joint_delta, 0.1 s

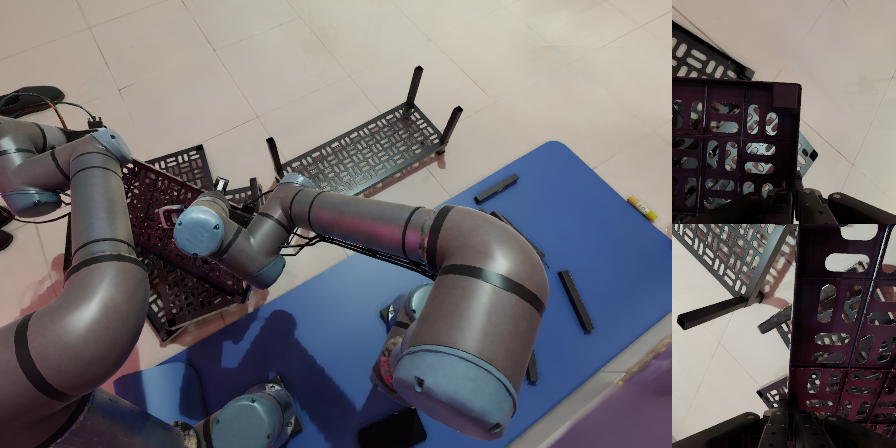R joints 120 -88 119 -153 -114 -17, 478 75 260, 64 -11 -76, -47 72 -50, 3. L joints 89 -65 81 -126 -115 139, 730 239 257, 28 -43 -86, 52 -68 51, 3. Camera -2 24 1003, 34 -20 -92, -51 -86 0

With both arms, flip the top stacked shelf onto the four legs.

R501488496486483443497 L517478524463473469497
